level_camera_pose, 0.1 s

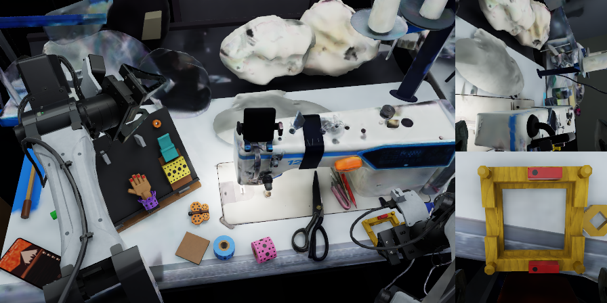R 379 777 308, -8 97 24, 95 0 30, 97. L -143 492 472, 61 38 70, 48 -88 6, 90. Camera 820, 0 81 58, 100 0 0
R595694327492597524595500530097 L464623368561538570548412506090

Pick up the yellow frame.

R595697328493597525596500529098 L464623368561538570548413506090
